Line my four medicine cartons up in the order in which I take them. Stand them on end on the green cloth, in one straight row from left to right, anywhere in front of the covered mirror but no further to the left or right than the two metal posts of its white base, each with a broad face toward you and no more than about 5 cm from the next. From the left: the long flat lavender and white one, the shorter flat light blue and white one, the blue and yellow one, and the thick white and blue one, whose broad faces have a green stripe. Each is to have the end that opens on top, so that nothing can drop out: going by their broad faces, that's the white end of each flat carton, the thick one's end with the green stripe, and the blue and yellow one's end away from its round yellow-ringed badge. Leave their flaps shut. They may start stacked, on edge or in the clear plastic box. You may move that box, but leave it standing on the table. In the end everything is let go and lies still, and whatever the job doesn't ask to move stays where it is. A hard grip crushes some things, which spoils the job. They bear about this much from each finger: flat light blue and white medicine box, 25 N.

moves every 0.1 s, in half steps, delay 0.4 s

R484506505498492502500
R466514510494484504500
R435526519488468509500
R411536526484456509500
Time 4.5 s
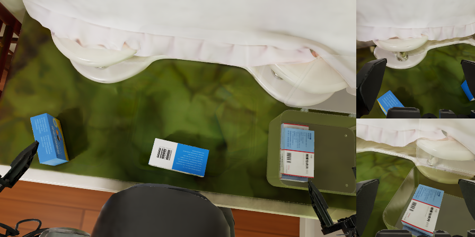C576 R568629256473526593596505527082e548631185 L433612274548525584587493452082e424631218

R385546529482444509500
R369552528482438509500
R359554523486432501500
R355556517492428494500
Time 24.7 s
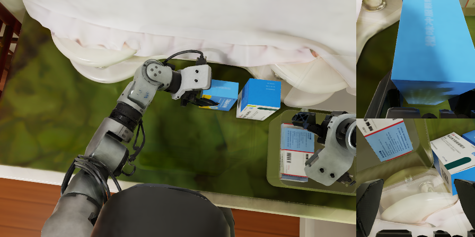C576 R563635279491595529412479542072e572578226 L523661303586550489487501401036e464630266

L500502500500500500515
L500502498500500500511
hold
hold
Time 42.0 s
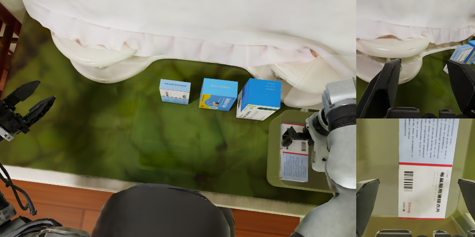C576 R571664274497597477400499509081e558597255 L433632299570510570571478433050e424632226

R510494506504504498500
R508496502
R504498502
hold
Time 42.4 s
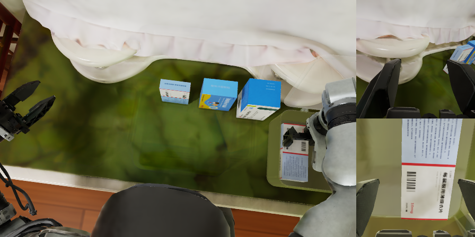C576 R572664274498597477400500510081e558597255 L433632299570510570571478433050e424632226

hold
hold
hold
R490504500500502500500
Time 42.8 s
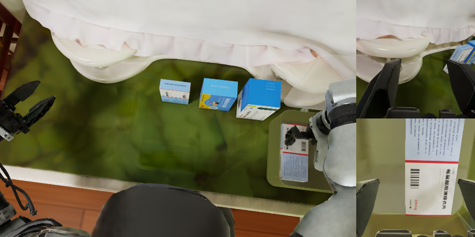C576 R573664275498598478401500512081e558597255 L433632299570510570571478433050e424632226

R482506503502504500500
R482522503
R488538499
R496544500
R500538506
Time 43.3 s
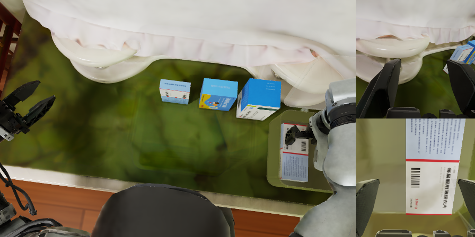C576 R572664275499598479401501512081e558597255 L433632299570510570571478433050e424632226

R504522504
R510508500
R508502498498502498494
R506502496498500498494
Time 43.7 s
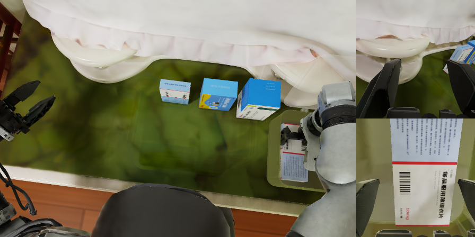C576 R569671275496598479401499513081e556601256 L433632299570510570571478433050e424632226

R508502496498500496488
R508500492498500498488
R500502496498500500488
R498502496498500500488
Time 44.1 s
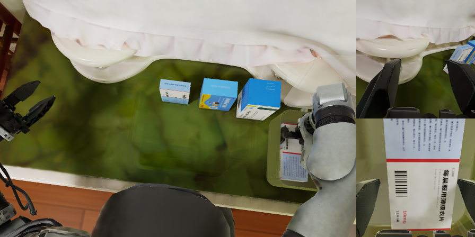C576 R569672276496598480401499513076e555603257 L433632299570510570571478433050e424632226

R502500498500500500488
R504500498500500498488
R500500498500500500494
R498500500500500500488
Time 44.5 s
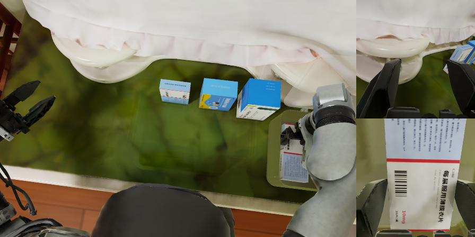C576 R570672276497598479401500513060e555603257 L433632299570510570571478433050e424632226

R496500500500500502494
R498502500500500500488
R498502500500500500488
R498502502500500500494
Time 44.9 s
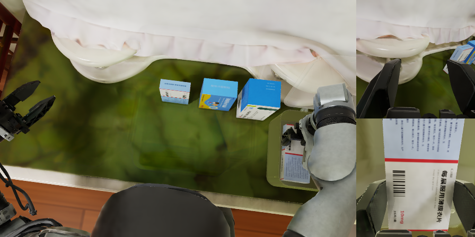C576 R571672275498598479401501514057e555603257 L433632299570510570571478433050e424632226

R498502500500500500494
R500484500500500500494
R500466500500500502504
R500440500
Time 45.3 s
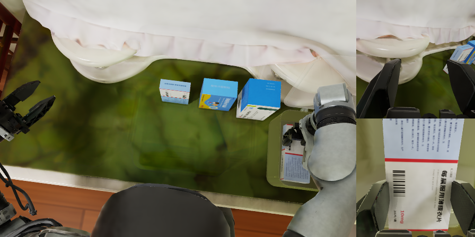C576 R570672275498598479401501514054e556602257 L433632299570510570571478433050e424632226

R502424500
R502418498
R504418494
R483420487496478506500
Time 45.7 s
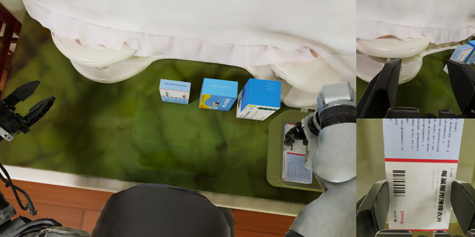C576 R571667276497598479401500514054e557599256 L433632299570510570571478433050e424632226

R463418480497458512500
R421430474501438528500e508418462
R393440473504430540500e504430460
R365460478512430547500
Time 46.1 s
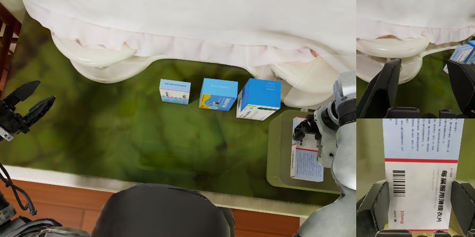C576 R570652276496598480401498512054e558588253 L433632299570510570571478433050e424632226

R353472485518432549500
R342478507530438549500
R337480522540442546500
R335484534548454542500
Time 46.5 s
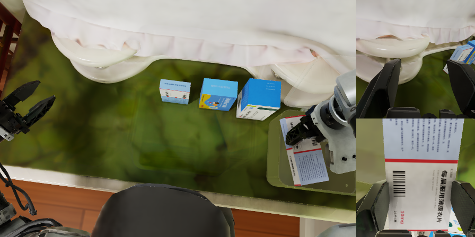C576 R555640272485597480405480474054e560577248 L433632299570510570571478433050e424632226

R336488538552462540500
R336490546554476538500
R336490550558486535500
R340490557558500533500e482544543
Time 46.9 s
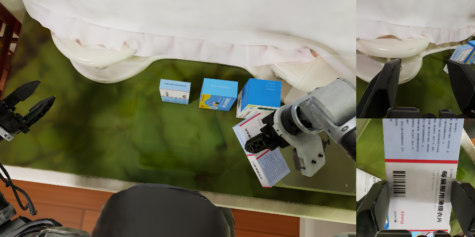C576 R531639274466594490426468441054e561575246 L433632299570510570571478433050e424632226

R343488561560510533500e472558551
R345482571562528535500
R350474581564542535500
R374476590566562533500
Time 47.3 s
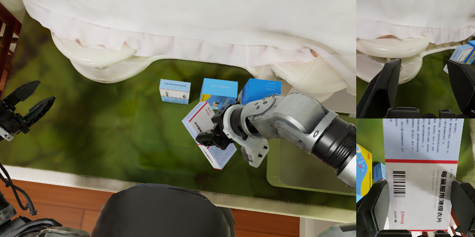C576 R506642281451586514439477424054e558580251 L433632299570510570571478433050e424632226

R400476599567576529500
R443476603571588523500
R475480599571594517500
R504480580563588513500
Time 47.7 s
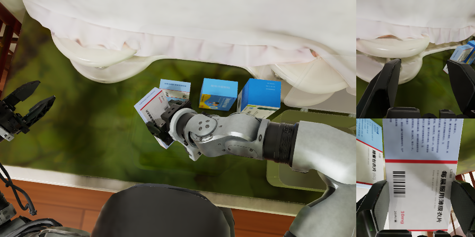C576 R480645291446569549427491432054e546594260 L433632299570510570571478433050e424632226

R517480561554576509500
R524496539536550506500
R521514525522528505500
R513526513510510504500
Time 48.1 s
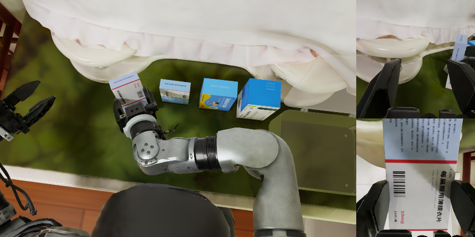C576 R470646305478538590403503475054e527611262 L433632299570510570571478433050e424632226

R504526506506502504500
R496512502506498502500
R492500500504496502500
R490492500
